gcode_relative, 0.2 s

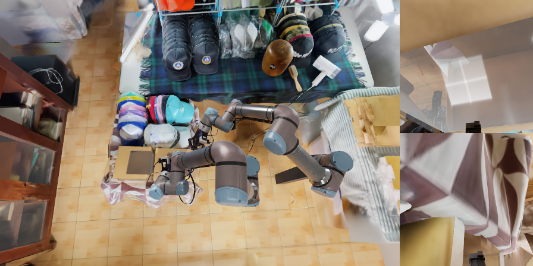R 142 558 49, -73 47 -50, -54 -84 0, 0. L 94 642 130, 70 -32 -64, 41 91 -1, 0. Camera -180 516 1456, 31 -1 -95, -5 -100 0

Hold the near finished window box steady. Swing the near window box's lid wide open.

T1 G91 G1 X-0.6 Y-9.3 Z5.6
